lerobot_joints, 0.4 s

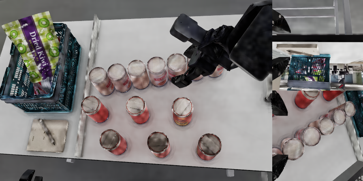R joints 86 -126 -59 -91 -64 21 24, 502 -219 170, 23 47 -85, 90 -44 0, 84. L joints 43 35 -29 -94 126 -24 -44, 183 289 32, 95 -4 -31, 31 -2 95, 54. Camera 145 -206 866, 38 16 -91, 3 -99 -16
{"right_j1.pos": 86.1, "right_j2.pos": -125.8, "right_j3.pos": -58.6, "right_j4.pos": -90.6, "right_j5.pos": -64.2, "right_j6.pos": 20.6, "right_j7.pos": 24.1, "right_grip.pos": 84, "left_j1.pos": 42.8, "left_j2.pos": 35.1, "left_j3.pos": -28.7, "left_j4.pos": -93.8, "left_j5.pos": 125.6, "left_j6.pos": -24.0, "left_j7.pos": -44.3, "left_grip.pos": 54}

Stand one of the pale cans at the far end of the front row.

{"right_j1.pos": 88.1, "right_j2.pos": -124.0, "right_j3.pos": -58.3, "right_j4.pos": -83.9, "right_j5.pos": -63.7, "right_j6.pos": 16.8, "right_j7.pos": 27.3, "right_grip.pos": 85, "left_j1.pos": 42.8, "left_j2.pos": 35.1, "left_j3.pos": -28.7, "left_j4.pos": -93.8, "left_j5.pos": 125.6, "left_j6.pos": -24.0, "left_j7.pos": -44.3, "left_grip.pos": 55}
